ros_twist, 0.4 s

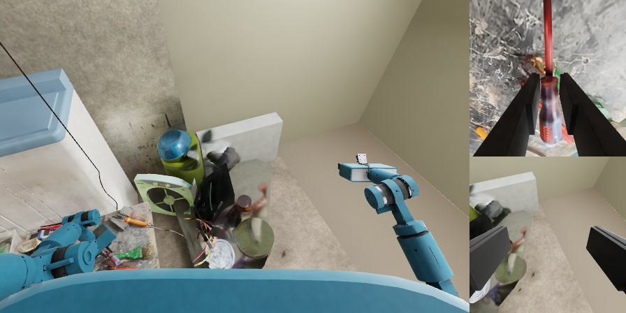R 598 -433 436, 75 -4 -66, -2 -100 3, 72. L 397 584 66, 0 -1 -100, 81 -58 0, 19. Base. Camera 62 -2 1102, 66 1 -75, 1 -100 -1

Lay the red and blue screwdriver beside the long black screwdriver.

right_twist: {linear: {x: -0.004, y: -0.001, z: -0.003}, angular: {x: 0.00, y: 0.01, z: -0.01}}
right_gripper: {position: 0.072}
left_twist: {linear: {x: 0.025, y: 0.057, z: -0.002}, angular: {x: 0.01, y: 0.01, z: -0.68}}
left_gripper: {position: 0.000}
cmd_vel: {linear: {x: 0.000, y: 0.000}, angular: {z: 0.000}}
